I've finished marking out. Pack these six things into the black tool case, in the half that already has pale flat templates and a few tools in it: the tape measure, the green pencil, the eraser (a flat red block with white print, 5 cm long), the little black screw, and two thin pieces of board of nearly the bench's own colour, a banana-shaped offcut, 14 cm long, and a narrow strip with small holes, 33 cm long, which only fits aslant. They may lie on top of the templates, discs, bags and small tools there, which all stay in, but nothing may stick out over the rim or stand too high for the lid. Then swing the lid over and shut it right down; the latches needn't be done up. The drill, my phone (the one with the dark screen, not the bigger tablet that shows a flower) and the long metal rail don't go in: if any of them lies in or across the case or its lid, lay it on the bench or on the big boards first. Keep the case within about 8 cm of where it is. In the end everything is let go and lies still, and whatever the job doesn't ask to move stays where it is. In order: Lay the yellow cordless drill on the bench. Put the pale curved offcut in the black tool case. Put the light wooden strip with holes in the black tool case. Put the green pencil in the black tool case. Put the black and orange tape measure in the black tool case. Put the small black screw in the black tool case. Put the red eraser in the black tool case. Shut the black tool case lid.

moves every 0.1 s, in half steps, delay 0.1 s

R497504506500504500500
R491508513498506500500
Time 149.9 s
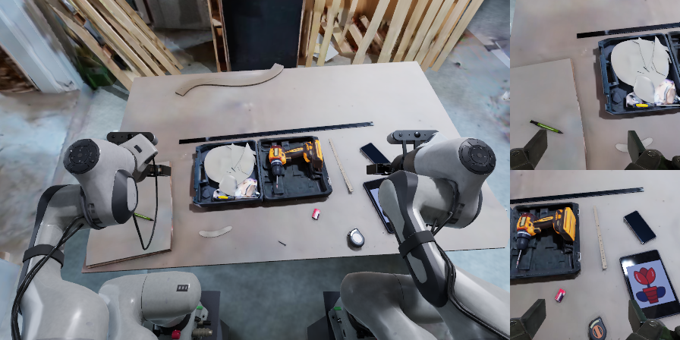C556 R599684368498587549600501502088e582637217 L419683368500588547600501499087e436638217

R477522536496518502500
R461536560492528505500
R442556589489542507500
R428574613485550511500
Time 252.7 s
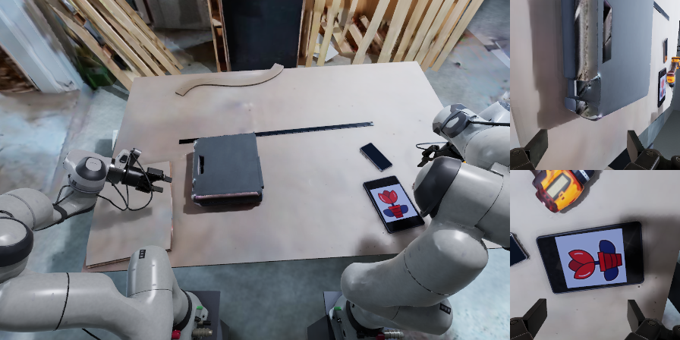C556 R658729391480598498509500400086e602615305 L411745392578562506562421506086e368641285

done
